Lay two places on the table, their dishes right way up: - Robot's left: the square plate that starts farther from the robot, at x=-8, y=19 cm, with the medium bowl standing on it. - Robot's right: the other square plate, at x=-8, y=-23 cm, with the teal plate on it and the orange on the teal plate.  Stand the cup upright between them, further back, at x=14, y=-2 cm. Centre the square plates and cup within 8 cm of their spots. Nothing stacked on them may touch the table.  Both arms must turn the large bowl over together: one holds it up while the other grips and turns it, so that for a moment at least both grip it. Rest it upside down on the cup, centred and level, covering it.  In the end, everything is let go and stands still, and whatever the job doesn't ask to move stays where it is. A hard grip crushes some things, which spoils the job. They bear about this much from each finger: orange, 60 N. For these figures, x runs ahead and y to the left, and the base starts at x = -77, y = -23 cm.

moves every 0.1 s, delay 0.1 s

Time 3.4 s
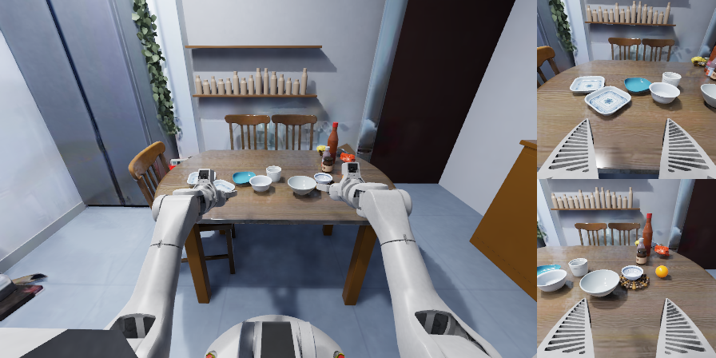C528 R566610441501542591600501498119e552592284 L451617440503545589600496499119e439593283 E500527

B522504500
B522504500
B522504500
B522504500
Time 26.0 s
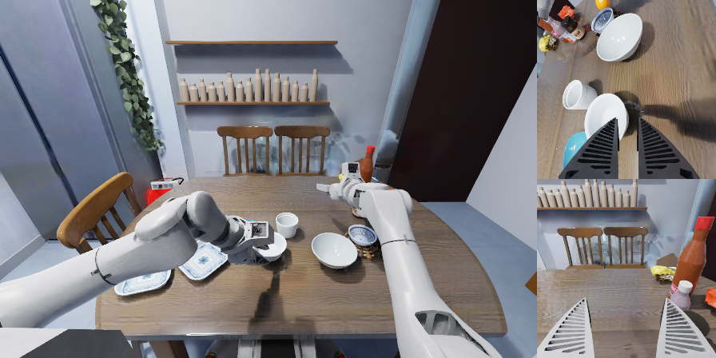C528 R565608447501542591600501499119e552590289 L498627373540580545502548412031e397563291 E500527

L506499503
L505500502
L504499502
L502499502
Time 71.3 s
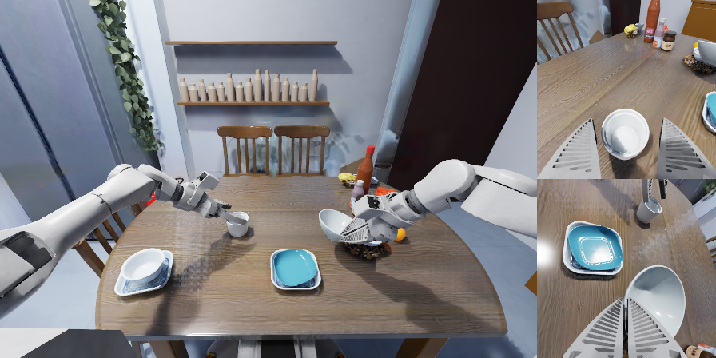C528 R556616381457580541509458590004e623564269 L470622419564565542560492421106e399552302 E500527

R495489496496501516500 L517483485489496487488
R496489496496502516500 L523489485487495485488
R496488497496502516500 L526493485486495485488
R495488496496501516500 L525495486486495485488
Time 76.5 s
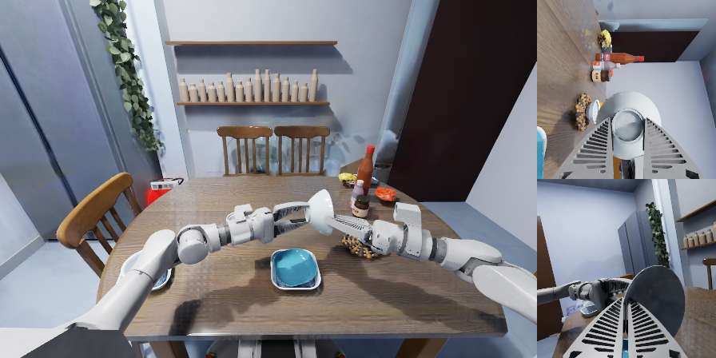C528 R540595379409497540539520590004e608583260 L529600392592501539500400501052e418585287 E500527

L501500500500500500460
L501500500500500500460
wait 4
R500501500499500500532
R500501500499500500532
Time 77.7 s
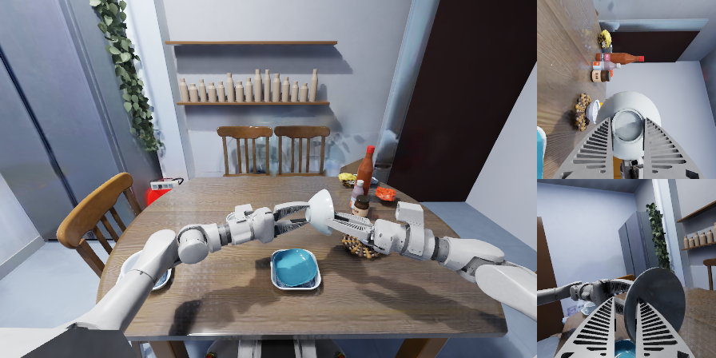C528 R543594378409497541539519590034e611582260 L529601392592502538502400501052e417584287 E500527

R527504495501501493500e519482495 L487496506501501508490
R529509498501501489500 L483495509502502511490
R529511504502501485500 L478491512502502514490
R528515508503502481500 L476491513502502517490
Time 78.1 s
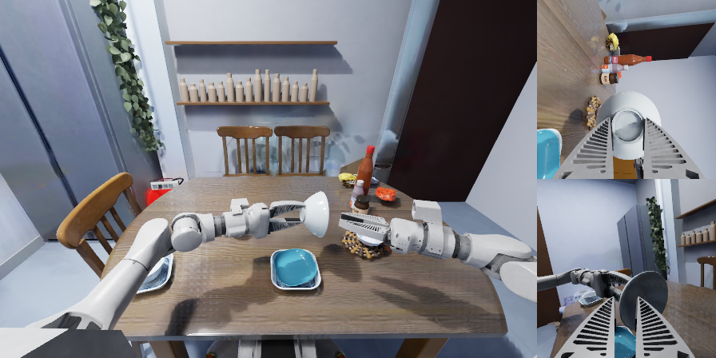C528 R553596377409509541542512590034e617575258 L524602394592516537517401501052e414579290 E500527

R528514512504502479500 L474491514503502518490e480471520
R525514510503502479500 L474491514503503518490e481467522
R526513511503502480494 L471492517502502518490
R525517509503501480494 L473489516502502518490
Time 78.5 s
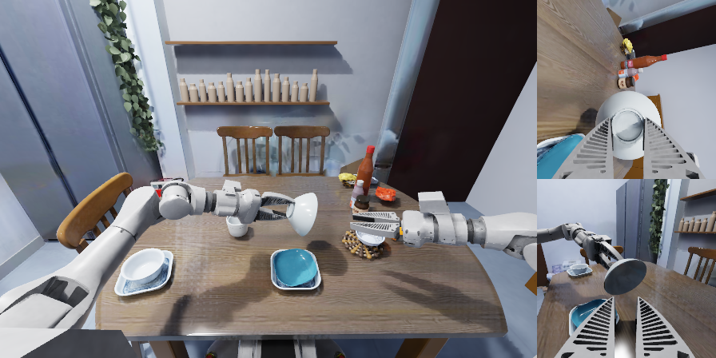C528 R564602382416532545545494589031e623566259 L514600399586539534542409499052e408569298 E500527

R526515511503502479488 L474491515502502518490
R526514511503502479488 L473490516503502518490
R526516509503502479488e504492500 L473490516503502518490
R527515510503502480491e500499500 L473489516502502518490e492453522
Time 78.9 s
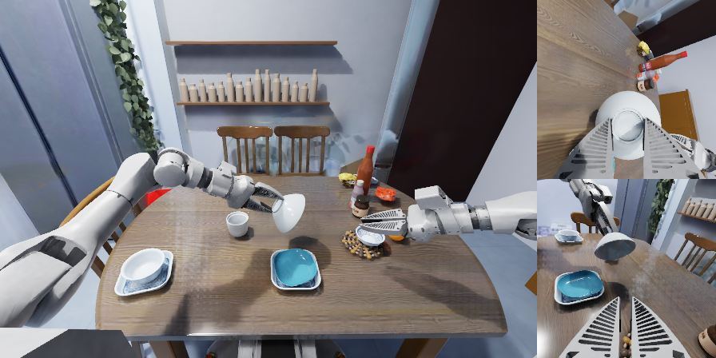C528 R574607387431552549543475587013e628558259 L504600404573560532564423496052e406556307 E500527

R524517509502502481494 L473491516502502518490e494450522
R525515510503502480500 L467488522504501518490
R526513511503502480500e500499501 L471490521503501517490
R526515510502502480500e497506502 L475495516502502517490
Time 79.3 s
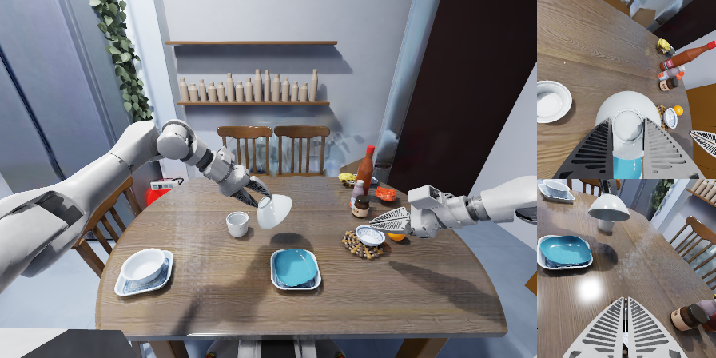C528 R585614391449568553535460585003e629556260 L493600409556577531582443493052e406540315 E500527

R523511512503503481500 L477496515502502517490e509460517
R524509513504502481500 L477497515502503517490e511458516
R525513511503502480500e498504503 L472491521503501517490
R527511513504502480500e495510504 L472494519503502518490
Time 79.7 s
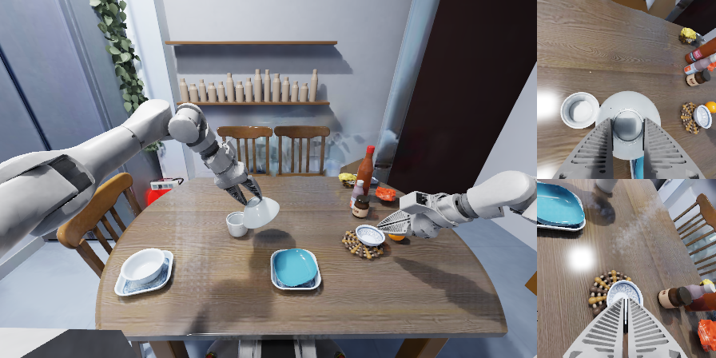C528 R595619395472577557523447582003e629556261 L483602414536588530593465490052e412527322 E500527

R520509512504502483500 L477497515503503517490
R518507510503502485500 L482497512502502514490e516471510
R517502510503502488500e494511504 L485497511502501511490e514472507
R511497508503501493500e492516502 L490490512502500505490
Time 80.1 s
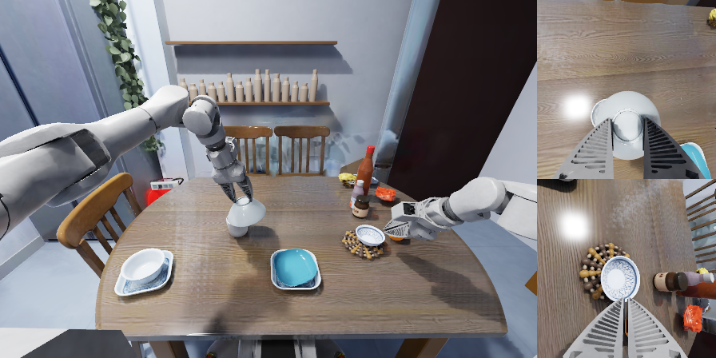C528 R603623399491579561512440579003e627558263 L475605417518594530598485486052e418519326 E500527

R505502504501501496500 L492492510502500505490
R509503504501501494500 L490498506501501506490
R509503504501501494500 L491499505501501506490e509483502
R508501504501501495500e494511501 L491499504501500505490e508481502
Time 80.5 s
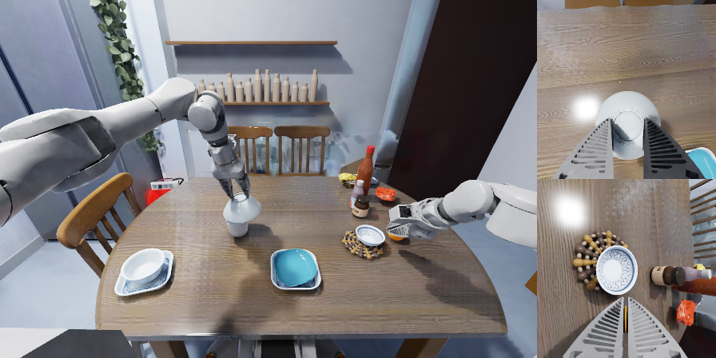C528 R605625400496578562508438578003e625562263 L472606419511595530599493485051e422514327 E500527

R508500505502501495500e493513501 L494491509502500504490
R503500503 L497492506
R504500502501501498500 L495497504501500503490
R507502502500501496500 L492499503501500504490e508486501
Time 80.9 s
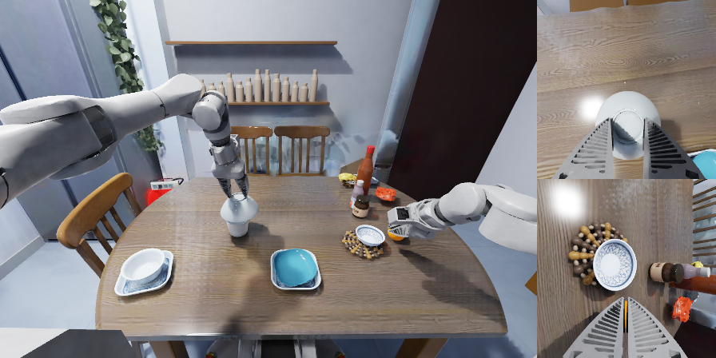C528 R607625401501577563505437577003e624565264 L471604421508595532599496485051e425509328 E500527

R507502502500501496500 L493499504500500504490e509482501
R505498502e496507500 L499489507
R503499501e496507499 L500493504
L499498501
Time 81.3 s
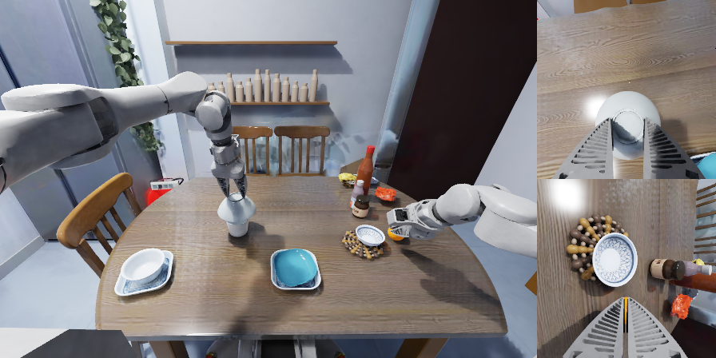C528 R608626402504577564503436577003e623566264 L469604422505595532599500485051e428506329 E500527

R502501499 L498498501
R503501499 L498498500
R502501499 L498499500
R502499500 L498499500
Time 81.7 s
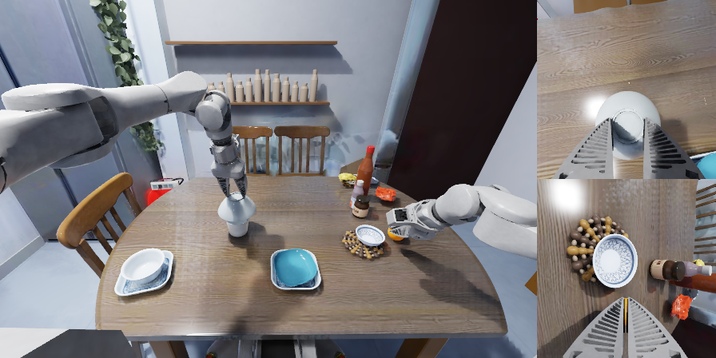C528 R608626402504577563503436577003e623566264 L469604422505595532599500485051e428505329 E500527

hold
hold
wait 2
R500503502
R500505503
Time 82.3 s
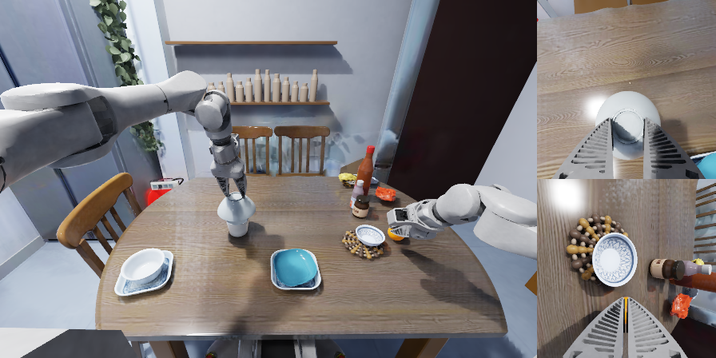C528 R609626402504577563504436577003e623567264 L469604422505595532599500485051e427505328 E500527

R498510505501499501500
R498513508501498501500
R497517508500497500500
R497515510
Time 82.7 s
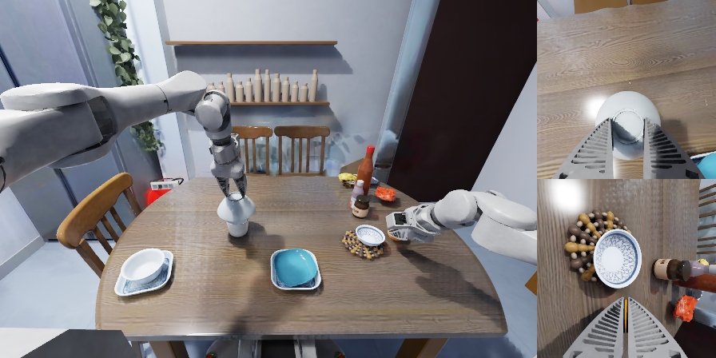C528 R609632404502577563502437577003e621569265 L469604422505595532599500485051e427505328 E500527

R495511509502498501500
R493509507
R491507503
R490504502
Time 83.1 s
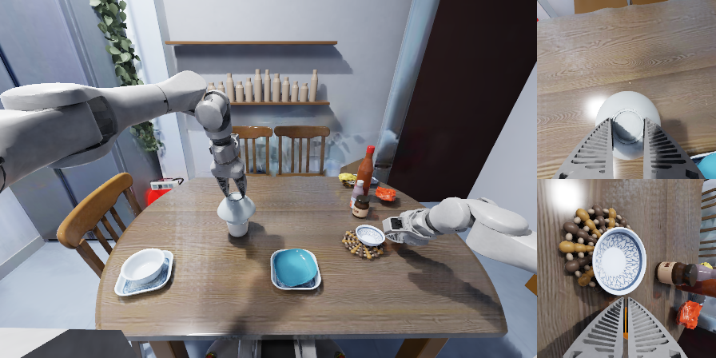C528 R607636406501576564501436576003e619571266 L469604422505595532599500485051e427505328 E500527

R491500503
R490499502
R490499501
R490499501
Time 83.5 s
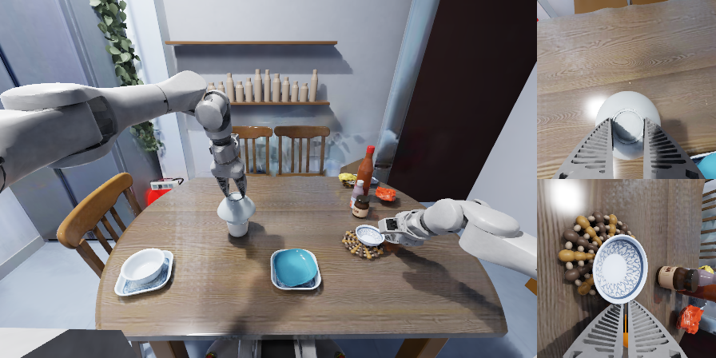C528 R604636407501576565501435576003e618572267 L469604422505595532599500485051e427505328 E500527

R490499500
R490499500
R490500500
R491500501
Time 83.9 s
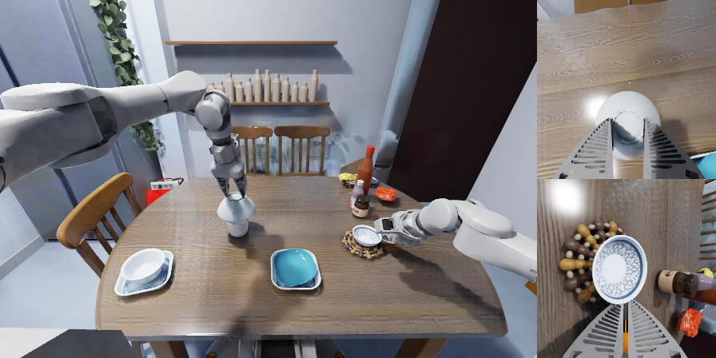C528 R601636406501576565501435576003e618573267 L469604422505595532599500485051e427505328 E500527

R493499501
R495499501
R501496500
R506492500499500501500
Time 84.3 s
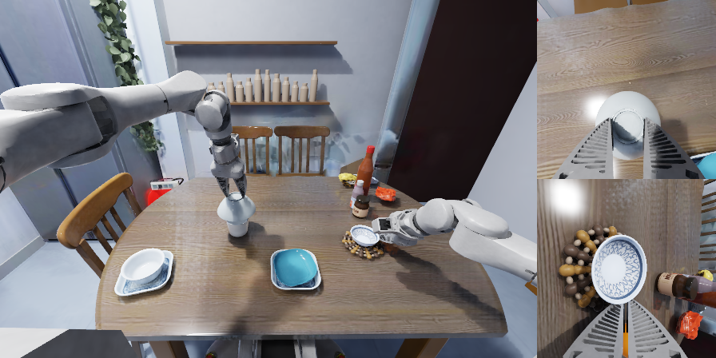C528 R600636407501576565501435576003e618573268 L469604422505595532599500485051e427505328 E500527

R512486500499502505540
R516483500499504508540
R518486499498506512540
R517489498497507515536
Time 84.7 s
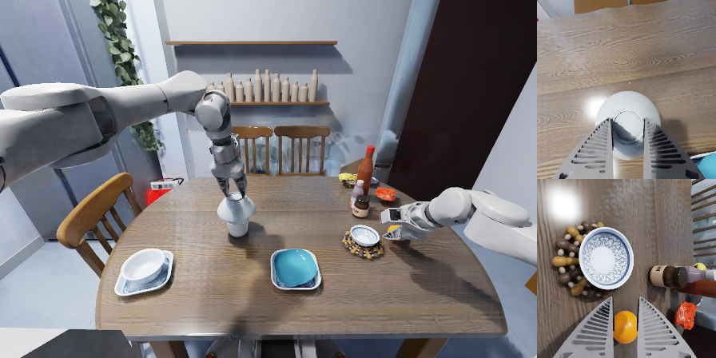C528 R606629407495577564513437577050e619571268 L469604422505595532599500485051e427505328 E500527

R516493499496508516525
R513496499496509517510
R512494502497509518500
R513495503497509519500
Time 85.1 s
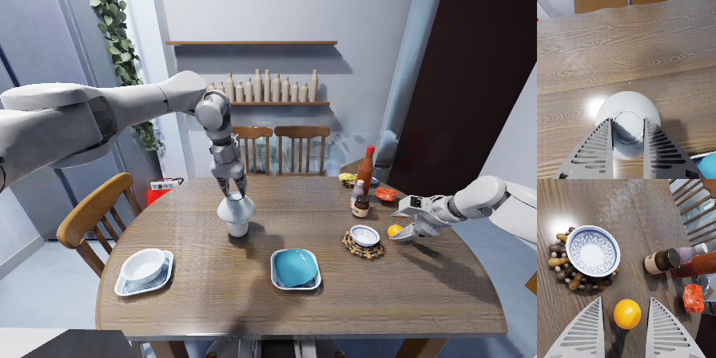C528 R613627406484578561537448577075e619571270 L469604422505595532599500485051e427505328 E500527

R513495503498509518500
R513495504498509518500
R507497503499505511500
R506496504499505509500
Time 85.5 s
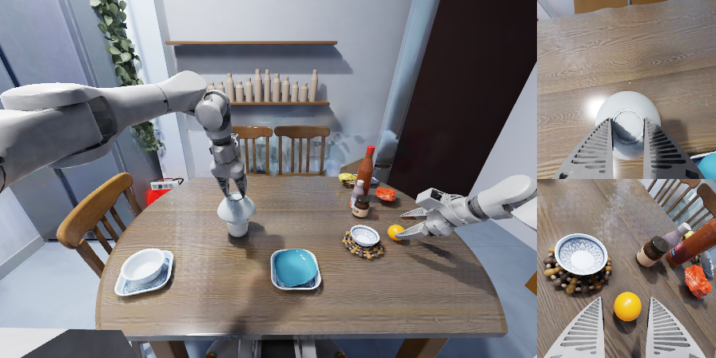C528 R618627407474576560556461573075e617572273 L469604422505595532599500485051e427505328 E500527

R506497503499506512500
R508497503499506512500
R504497503500503507500
R503496504500503505500
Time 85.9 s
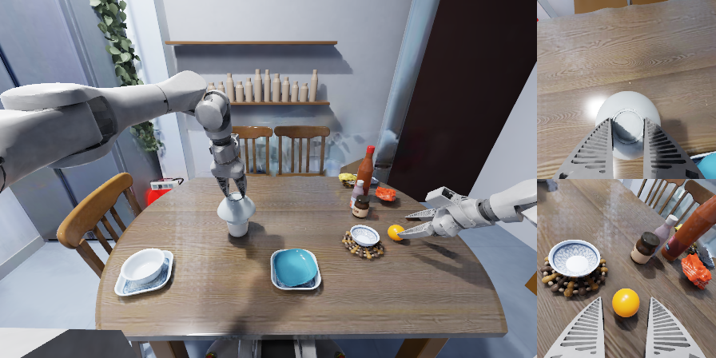C528 R621627407468573560565470570075e616572276 L469604422505595532599500485051e427505328 E500527

R503497503499503507500e503495505
R505498503499504509500e503494506
R506498503500503505500
R503499503500503504500
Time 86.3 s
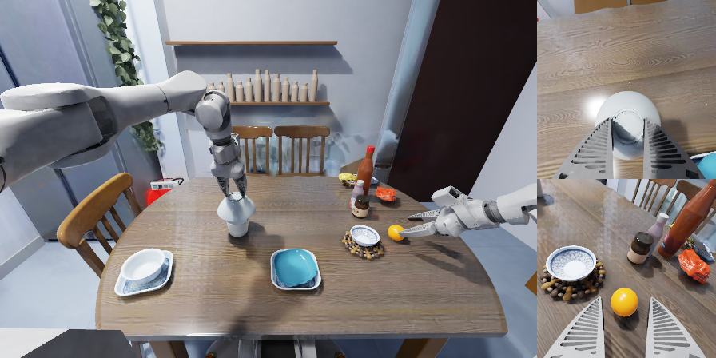C528 R623627407464571561571478567075e616571278 L469604422505595532599500485051e427505328 E500527

R501501502500503505500
R501500502500502504500
R500497502
R498496503
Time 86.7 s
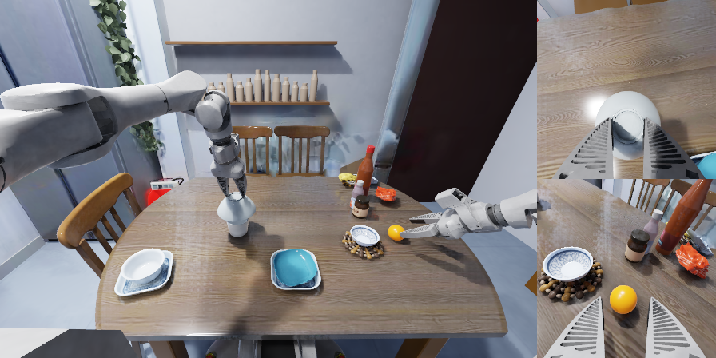C528 R623628407463570561574481565075e615571279 L469604422505595532599500485051e427505328 E500527

R498496502
R498496502
R498497502
R499497502
R499498502
hold
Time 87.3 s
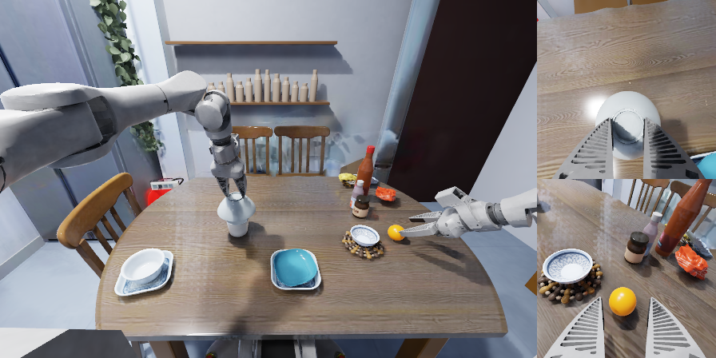C528 R623627408463569562574481565075e615571279 L469604422505595532599500485051e427505328 E500527

hold
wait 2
R498504501 L500504500
R497507502 L500507500500501500490
R496513505499499499500 L500515501
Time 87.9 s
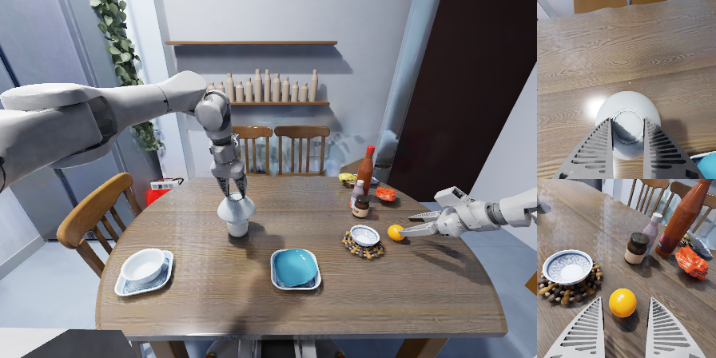C528 R622628408462569562574482565075e614571280 L469604422505595532599500484051e428506329 E500527

R496517507 L499522500e503500501
R495516510 L499528500500501500490e504503502
R495519510 L501523505
R496518510 L500525503
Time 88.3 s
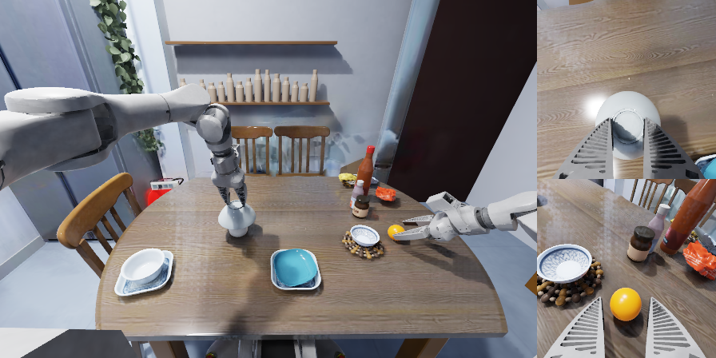C528 R620635411462570561573482566075e612572283 L469614422506595532598500483051e428508329 E500527

R496515509 L500527499
R498510507e498498507 L500519500
R499507505e500497505 L500514500
R504501503500501499494 L500508501
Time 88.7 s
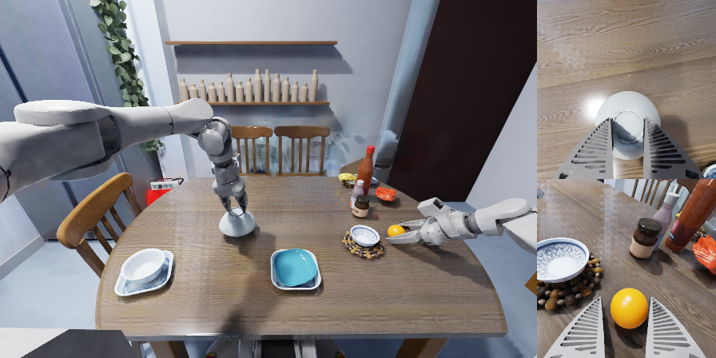C528 R618641413462570561573482566075e609573286 L469621421506595531598500483051e428511330 E500527

R502500502500500500494 L499504501
R501501501500500500488 L499502502
R501500500500500500488 L499502502
R500500499500500499488 L499502502
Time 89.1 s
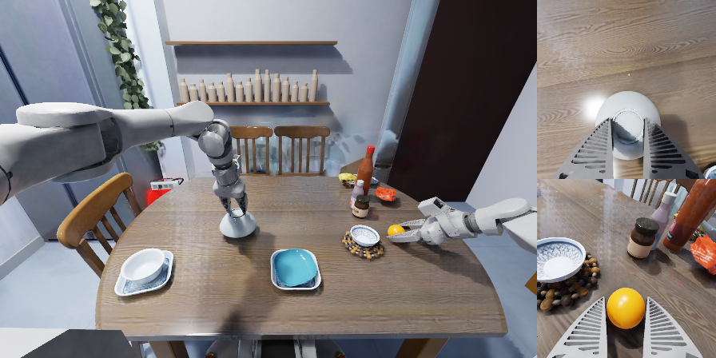C528 R619640414462570561573482566058e609573287 L469622421506595531598500483051e429511330 E500527

R500500500500500499488 L499502501
R502502499499501500488
R503501499499501500488
R502501499500500500494
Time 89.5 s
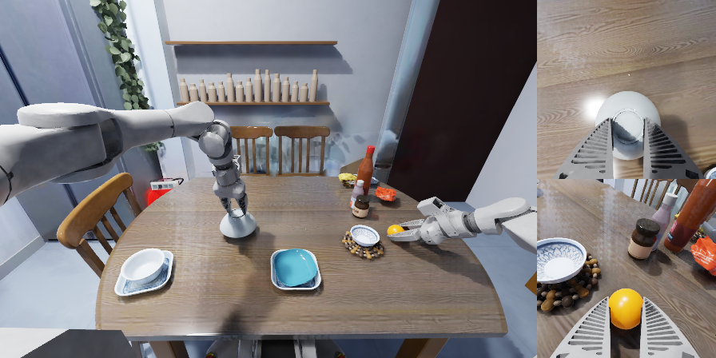C528 R618640414462570561573482566051e609573287 L469622422506595532599500483051e429512330 E500527

R501501500500500500494
R500495500500500500494
R500489500500500500504
R500477500
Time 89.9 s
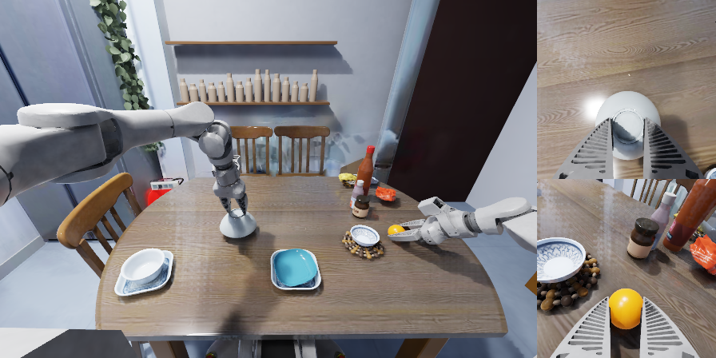C528 R619639414463570561573482566051e610572286 L469622422506595532599500483051e429512330 E500527

R500471500
R500478500
R499482499
R499482499
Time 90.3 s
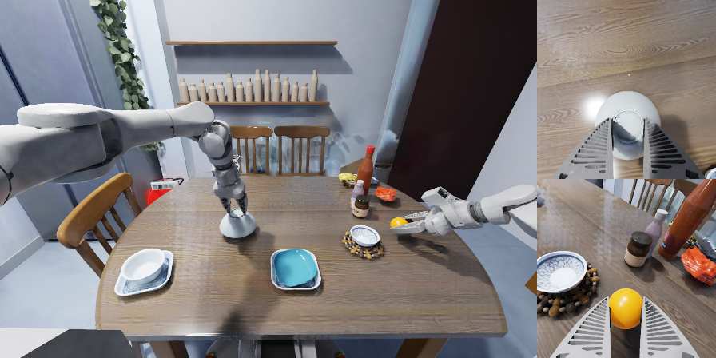C528 R619630414463570561573482566051e613570285 L469622422506595532599500483051e429512330 E500527

R500484500 Le504496501
R499487500 Le504496501
R500500500 L500500500 B500500500
R500500500 L500500500500500500490
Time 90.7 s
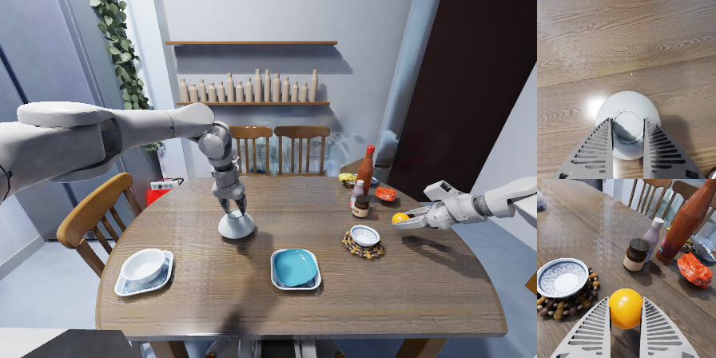C528 R619626414463570561573482566051e614569285 L468623422505595532599501483051e429511330 E500527

hold
R498498500
hold
hold
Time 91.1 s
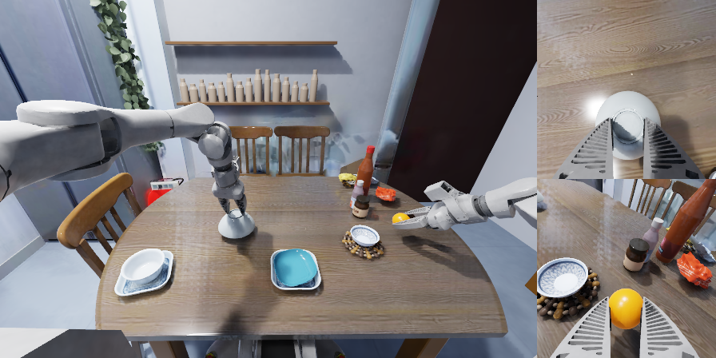C528 R619626414462570561573482566051e614569284 L468623422504595532599501483051e429511330 E500527

hold
R496496499 L501500499500500500522
R493492497 L501500499500500500522
R487489495500498500500 L501500499499500500520
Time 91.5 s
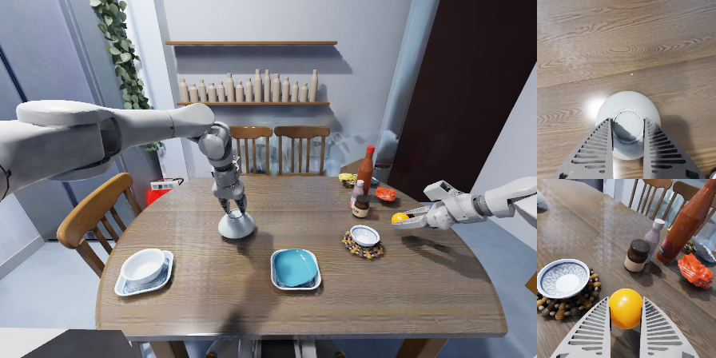C528 R617624413462570561573482566051e615569283 L467623422504595532599502483067e429511330 E500527

R481490492 L502500499499500499505
R473492489500497500500 L499491497
R468497486499496500500 L495482496
R468498486499496500500e507500484 L493478497
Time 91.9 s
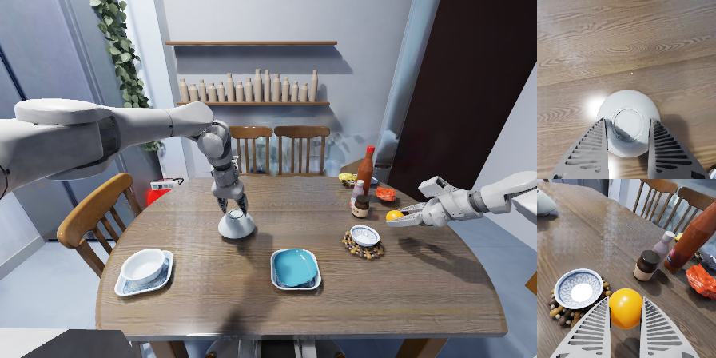C528 R607621409459570559570482569051e616570278 L467621421504595531599501483071e427509329 E500527

R471498488500497499500e506499485 L490473496
R475501488500497499500 L486468494
R479502491 L487472495
R476502490500497500500 L488477495
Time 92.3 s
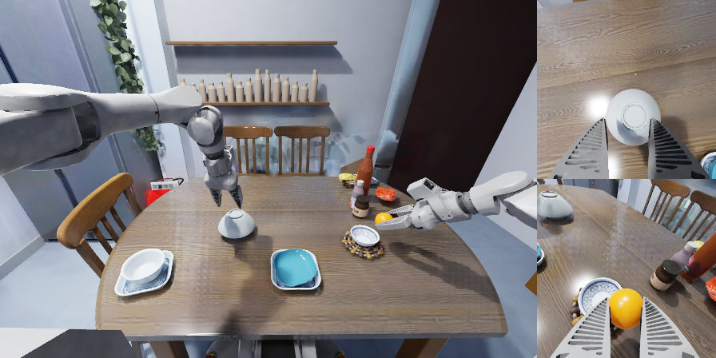C528 R597620405458570557567482572051e618570273 L462611418504595531599501483071e422504326 E500527

R469500488500496500500 L488479495
R466500487500496500500 L488479495e491481491
R466500487500497500500 L493486497e497483494
R465501486500497501500 L499489504
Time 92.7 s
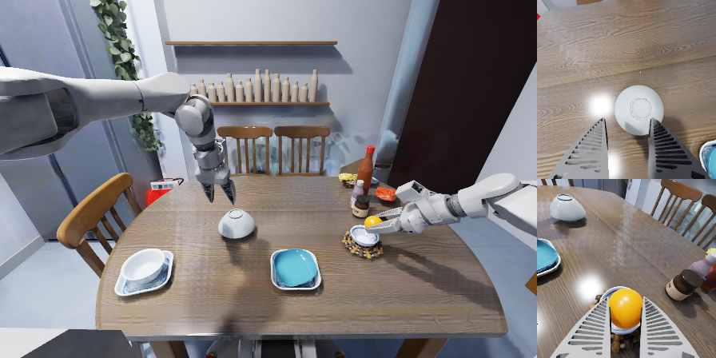C528 R584620400455570555563481575051e618572270 L458605416504595531599501483071e419500324 E500527

R466501487500496501500 L501495503
R467500487500496500500
R465500487500496500500
R464503485500496500500 Le504492500
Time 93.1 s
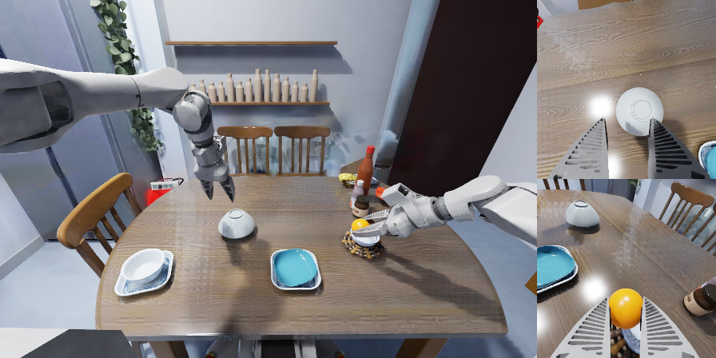C528 R571620395452570553559481578051e617574268 L458603416504595531599501483071e419498323 E500527

R464503485500496500500 Le504491499
R464503485499496501500 L503494504
R465501486499496501500
R465500487500496500500 L499502499
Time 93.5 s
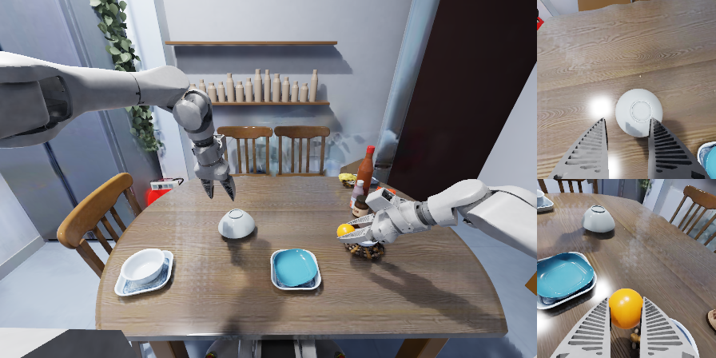C528 R557621389449570550555482582050e615576267 L458603417505595532599501483071e419496323 E500527

R464498488501496500500 L499502499
R465498488501496500500
R466500489501496500500
R465500489501497500500
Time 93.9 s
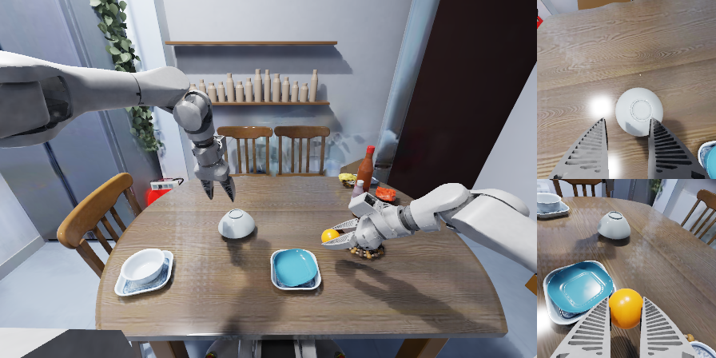C528 R543621384446570547550482585050e613578267 L458603416505595531599501483071e420496323 E500527

R466500490500497500500
R467503490 Le502494499
R468505491501498500500 Le502494499
R469507490 L501497502
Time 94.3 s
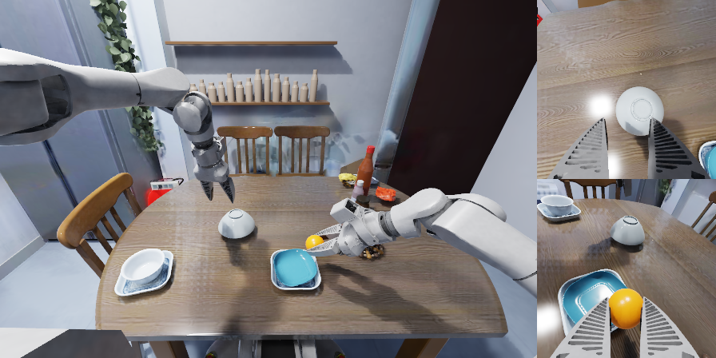C528 R530624379445571545547482586050e610581268 L458603417504595531599501483071e420495323 E500527

R475510493
R480512495 L500502499
R484512496 L499501499
R491507497 L499501499
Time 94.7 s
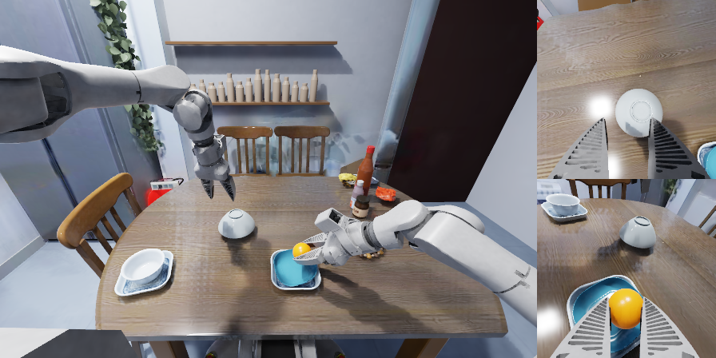C528 R522629376445570545547482586050e606584267 L458603416505595531599501483071e420495323 E500527

R494507498
R494510498
R493510498
R494508498
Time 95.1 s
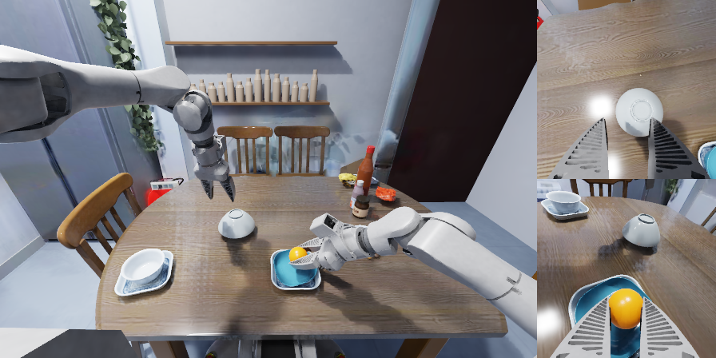C528 R520632375445570545547482586050e605585266 L458603416505595531599501483071e420495323 E500527

R495506499
R497505499
R497505500
R497506500
